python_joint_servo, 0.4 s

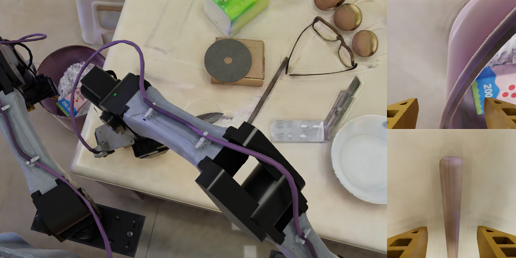R joints 65 131 101 -60 5 -58, 199 158 465, 7 -3 -100, 84 53 5, 40. L joints 47 174 108 -26 0 4, 294 543 166, -2 -3 -100, 68 -73 1, 55. Camera 1 5 1311, 27 8 -96, 25 -97 -1
right.servo_j([1.128, 2.288, 1.762, -1.040, 0.083, -1.004])
right.gripper.move(0.040)
left.servo_j([0.820, 3.039, 1.885, -0.449, 0.006, 0.068])
left.gripper.move(0.055)

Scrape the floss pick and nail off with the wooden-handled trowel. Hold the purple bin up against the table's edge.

right.servo_j([1.127, 2.269, 1.790, -1.178, 0.089, -0.988])
left.servo_j([0.827, 2.945, 1.797, -0.446, -0.029, 0.048])
left.gripper.move(0.056)
